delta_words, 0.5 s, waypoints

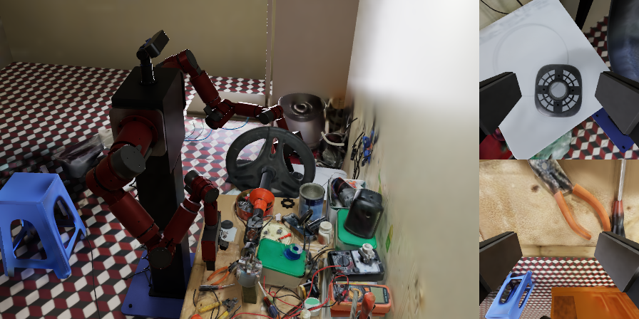R -92 1145 1084, -1 100 0, -9 0 -100, 78. L 270 1231 1749, 35 87 -35, -71 0 -71, 78. Camera 1236, 0 56 83, 100 0 0

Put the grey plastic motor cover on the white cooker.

L up 1 away 1 tipaway 0 open 1
